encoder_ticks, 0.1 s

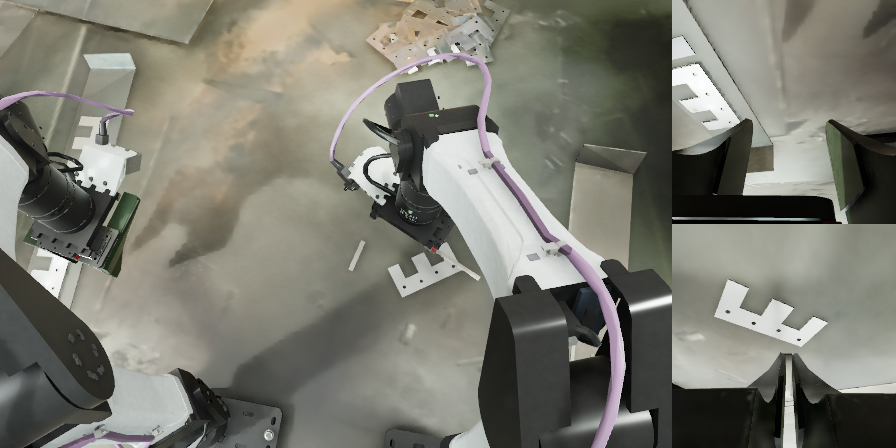R joints 20 104 73 -61 1 -44, 284 -93 62, -2 -2 -100, 90 -44 -1, 5. L joints 41 95 66 -62 1 50, 179 358 74, 0 -3 -100, -16 -99 3, 60. Camera 67 4 696, 33 6 -94, 17 -99 0
2280,3228,2881,1357,2057,1552,5,2516,3130,2797,1345,2058,2618,60

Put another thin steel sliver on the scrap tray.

2223,3213,2916,1311,2058,1576,0,2449,3068,2765,1321,2062,2571,78
